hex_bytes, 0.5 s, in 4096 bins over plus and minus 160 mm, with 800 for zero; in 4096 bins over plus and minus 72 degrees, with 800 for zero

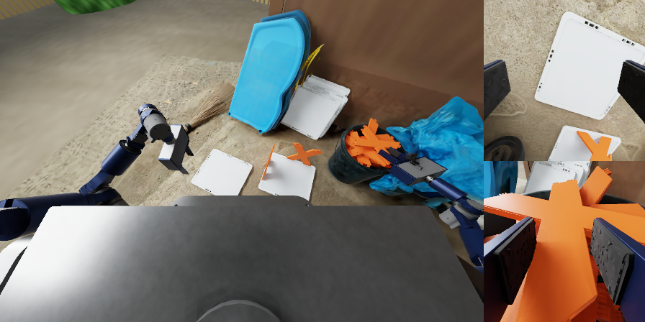R 673 623 385, -26 34 90, 96 1 27, 41. L -246 629 329, 5 100 0, 8 -1 100, 86. Base. Camera 903, 0 88 47, 100 0 0

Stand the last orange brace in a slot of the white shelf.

9C97E875B8097F8801FFF800800800800800800000800800800
